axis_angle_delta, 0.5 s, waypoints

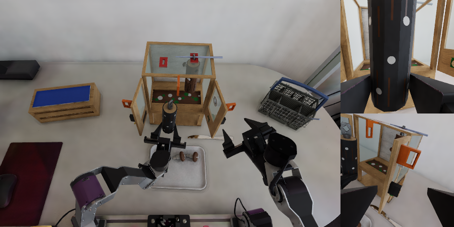R 289 -228 299, 90 24 -38, 36 -89 28, 81. L 364 -2 172, 99 -16 -1, -16 -99 -2, 52. Camera 5 1 848, 52 -1 -85, -1 -100 1

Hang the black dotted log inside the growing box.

right position: 2.0 -8.0 -2.5; rotation: -0.69 0.70 -0.20 16.9; gripper: 8.2
left position: 0.8 1.0 -0.7; rotation: 0.06 0.04 1.00 11.4; gripper: 1.1
